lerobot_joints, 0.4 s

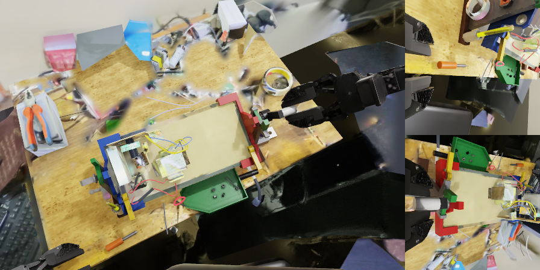R joints -78 -81 94 -97 -30 -24 48, 439 -245 216, 19 75 -64, 89 15 43, 20. L joints 96 82 41 -102 36 -32 -31, 227 306 55, 27 -76 -59, -94 -33 0, 31. Camera 157 24 823, 40 -9 -91, -21 -98 0
{"right_j1.pos": -77.8, "right_j2.pos": -80.5, "right_j3.pos": 93.9, "right_j4.pos": -97.3, "right_j5.pos": -29.9, "right_j6.pos": -24.2, "right_j7.pos": 48.1, "right_grip.pos": 24, "left_j1.pos": 96.4, "left_j2.pos": 82.0, "left_j3.pos": 40.9, "left_j4.pos": -101.8, "left_j5.pos": 36.2, "left_j6.pos": -31.9, "left_j7.pos": -31.1, "left_grip.pos": 38}

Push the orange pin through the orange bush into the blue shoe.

{"right_j1.pos": -77.5, "right_j2.pos": -80.9, "right_j3.pos": 94.2, "right_j4.pos": -97.8, "right_j5.pos": -29.6, "right_j6.pos": -24.2, "right_j7.pos": 47.9, "right_grip.pos": 0, "left_j1.pos": 96.4, "left_j2.pos": 82.0, "left_j3.pos": 40.9, "left_j4.pos": -101.8, "left_j5.pos": 36.2, "left_j6.pos": -31.9, "left_j7.pos": -31.1, "left_grip.pos": 38}
